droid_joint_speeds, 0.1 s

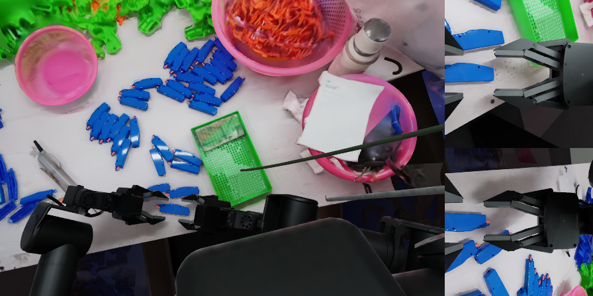R joints 4 -29 63 -118 -2 31 5, 166 122 45, 27 78 -56, 95 -32 0, 46. L joints 23 38 -4 -106 -15 -15 -82, 186 188 39, -23 -67 -71, -95 32 1, 42. Camera 153 27 886, 19 -4 -98, -19 -98 0

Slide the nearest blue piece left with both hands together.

[-0.03, 0.05, -0.01, 0.00, -0.02, 0.17, 0.02, 0.59, -0.01, -0.01, -0.03, 0.06, -0.03, -0.05, 0.03, 0.61]
